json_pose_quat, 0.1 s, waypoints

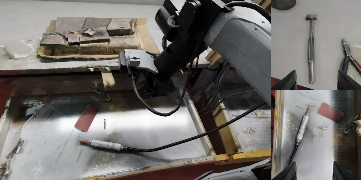R 274 -88 302, 2 51 -86, 100 -1 1, 44. L 485 467 338, 71 19 -68, 25 -97 -1, 49. Camera 57 -2 622, 55 -20 -81, -20 -97 10
{"right": {"position": [0.274, -0.088, 0.302], "rotation": [0.181, -0.685, -0.679, -0.192], "gripper": 0.044}, "left": {"position": [0.485, 0.467, 0.338], "rotation": [0.058, -0.909, -0.113, -0.398], "gripper": 0.049}}

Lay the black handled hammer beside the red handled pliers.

{"done": true}
